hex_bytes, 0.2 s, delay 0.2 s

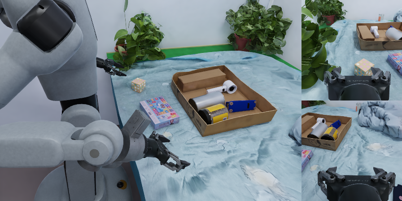R 94 525 440, 69 60 41, 51 0 -86, 102. L -138 572 1039, 87 45 21, 23 1 -97, 87. Camera 679, 0 60 80, 100 -1 0

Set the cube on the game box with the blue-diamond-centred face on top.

80080080080080080000088B84E80A75266984A287
